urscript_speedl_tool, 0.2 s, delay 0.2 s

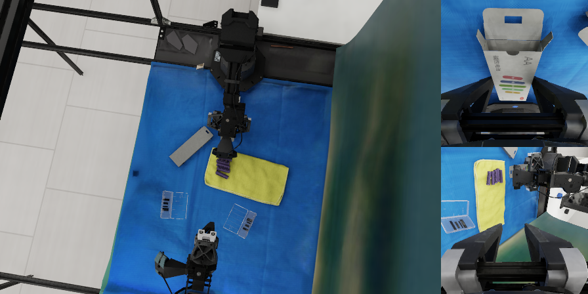R -33 1004 -46, 12 64 76, 9 -77 63, 31. L 33 1275 351, 6 89 46, -99 0 14, 53. Camera 1302, 0 98 18, 100 0 0

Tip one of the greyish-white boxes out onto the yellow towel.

speedl(in_tool([0.000, 0.000, 0.000, 0.00, 0.00, 0.00]), a=5) # right
rq_move(141) # right
speedl(in_tool([0.001, 0.000, 0.002, 0.00, 0.00, 0.00]), a=5) # left
rq_move(2) # left
